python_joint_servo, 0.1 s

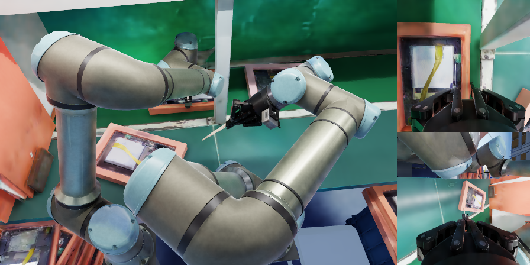R joints 43 -125 130 -68 -58 -44, 290 -125 230, 11 66 -74, 13 73 67, 3. L joints 54 -66 103 -127 -89 -125, 554 -5 45, 0 1 -100, -100 -1 0, 25. Camera -260 25 942, 59 -6 -80, -10 -100 0
right.servo_j([0.758, -2.176, 2.270, -1.189, -1.013, -0.766])
right.gripper.move(0.003)
left.servo_j([0.950, -1.146, 1.800, -2.224, -1.556, -2.190])
left.gripper.move(0.025)

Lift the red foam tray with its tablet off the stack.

right.gripper.move(0.000)
left.servo_j([0.949, -1.142, 1.803, -2.231, -1.556, -2.190])
left.gripper.move(0.065)
